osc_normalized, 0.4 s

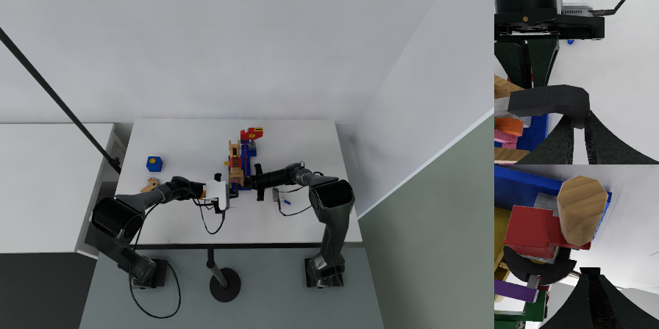R 311 -38 63, 8 80 -60, -97 -7 -21, 10. L 255 5 95, 17 -76 -62, -98 -6 -19, 12. Camera -120 -36 980, 50 -1 -87, 0 -100 1

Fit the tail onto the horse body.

[0.000, 0.000, 0.000, 0.000, 0.000, 0.000, 1.00, 0.027, 0.001, -0.002, 0.000, 0.000, 0.000, 1.00]
